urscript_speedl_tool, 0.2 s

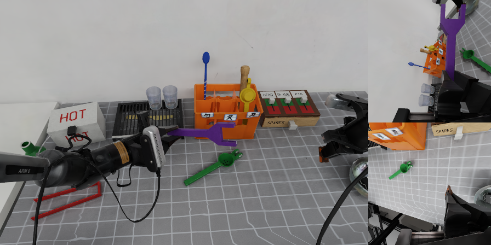R 329 452 295, -28 95 14, 96 28 6, 3. L -40 427 344, 76 26 59, 13 84 -53, 18. Camera 589, -3 75 66, 100 3 0

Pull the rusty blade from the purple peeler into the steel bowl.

speedl(in_tool([-0.015, 0.108, -0.001, -0.28, -0.06, 0.39]), a=5) # right
rq_move(255) # right
speedl(in_tool([0.000, 0.000, 0.000, 0.00, 0.00, 0.00]), a=5) # left
rq_move(255) # left
